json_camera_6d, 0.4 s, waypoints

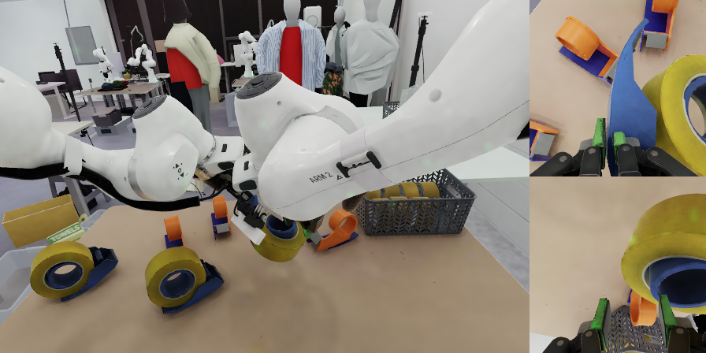R 74 107 630, 25 68 69, -70 -37 61, 44. L -38 63 737, 46 54 70, 57 43 -70, 5. Camera 569, -7 -89 -45
{"right": {"position": [0.074, 0.107, 0.630], "rotation": [-0.666, 0.639, -0.385, -0.704, -0.367, 0.608], "gripper": 0.044}, "left": {"position": [-0.038, 0.063, 0.737], "rotation": [0.679, -0.726, 0.105, 0.568, 0.430, -0.702], "gripper": 0.005}}

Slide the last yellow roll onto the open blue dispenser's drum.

{"right": {"position": [0.074, 0.088, 0.614], "rotation": [-0.688, 0.634, -0.354, -0.682, -0.397, 0.615], "gripper": 0.044}, "left": {"position": [-0.037, 0.065, 0.738], "rotation": [0.677, -0.729, 0.102, 0.558, 0.419, -0.716], "gripper": 0.000}}
